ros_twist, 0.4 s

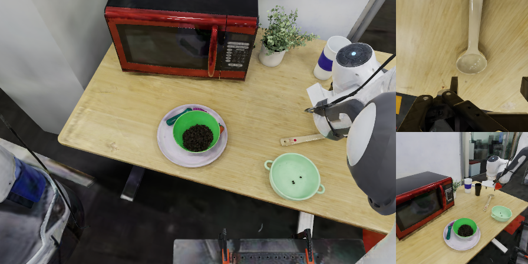R 527 -258 128, 8 -43 -90, 99 13 2, 78. Camera 82 233 889, 46 -1 -89, -1 -100 0

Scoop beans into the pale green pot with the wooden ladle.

twist: {linear: {x: -0.001, y: 0.000, z: -0.004}, angular: {x: 0.00, y: 0.00, z: 0.00}}
gripper: {position: 0.077}
